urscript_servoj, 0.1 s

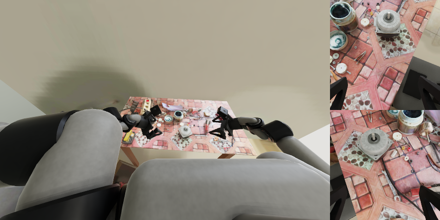R joints 43 62 46 -148 30 36 -59, 390 -215 161, 34 62 -71, 88 -48 0, 89. L joints -10 90 -33 -149 41 25 -18, 375 102 183, 27 -64 -72, -92 -40 1, 89. Torso joints 600. Base. Camera 64 60 633, 70 0 -72, 0 -100 0
servoj([0.7466, 1.0908, 0.8046, -2.5776, 0.5171, 0.6277, -1.0287]) # right
rq_move(2) # right
servoj([-0.1794, 1.5717, -0.5757, -2.5981, 0.7225, 0.4307, -0.3122]) # left
rq_move(3) # left
set_torso([0.600])
set_base([0.000, 0.000, 0.0000])

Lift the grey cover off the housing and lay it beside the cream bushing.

set_base([0.010, -0.002, 0.0010])
